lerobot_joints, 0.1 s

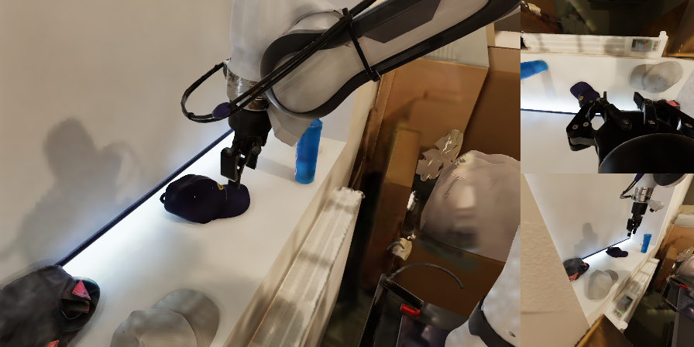R joints 3 -13 1 -135 -5 131 5, 508 25 307, 18 -6 -98, -2 100 -6, 64. Camera 235 472 670, 38 -73 -57, -88 -47 0
{"j1.pos": 2.8, "j2.pos": -13.2, "j3.pos": 1.1, "j4.pos": -134.8, "j5.pos": -5.5, "j6.pos": 131.1, "j7.pos": 4.9, "grip.pos": 73}

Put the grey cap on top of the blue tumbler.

{"j1.pos": 4.7, "j2.pos": -10.8, "j3.pos": 3.8, "j4.pos": -134.8, "j5.pos": -4.1, "j6.pos": 133.8, "j7.pos": 9.8, "grip.pos": 73}
